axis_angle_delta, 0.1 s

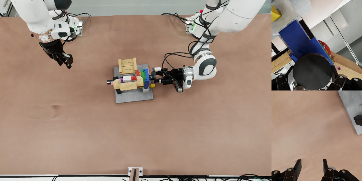R 456 -340 303, 16 -6 -99, 40 92 1, 48. L 466 116 170, 10 -99 1, 82 9 56, 77. Camera 827 30 932, -34 -2 -94, 0 100 -2

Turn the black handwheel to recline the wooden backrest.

right position: 0.0 0.0 0.0; gripper: 4.8
left position: 0.1 -0.1 -0.1; rotation: 0.12 -0.99 0.00 34.0; gripper: 3.6
